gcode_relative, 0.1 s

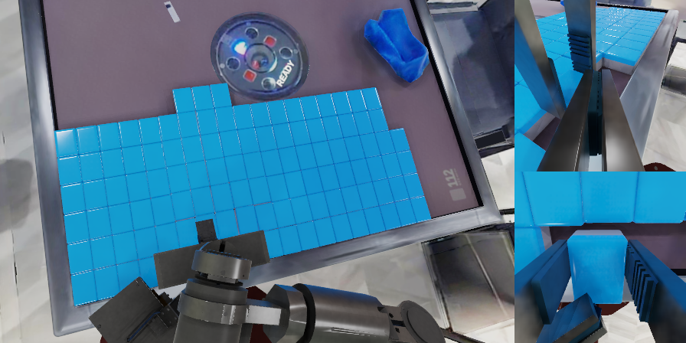R 363 -63 51, 0 0 -100, 4 -100 0, 36. L 328 -53 65, 48 -82 -31, -86 -51 0, 0. Camera 386 -45 653, 18 -21 -96, -18 -97 18

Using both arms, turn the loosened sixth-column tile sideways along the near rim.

T1 G91 G1 X-0.2 Y-0.7 Z5.7 A0.0 B0.0 C0.0 S0.0
T2 G91 G1 X0.5 Y-0.1 Z1.6
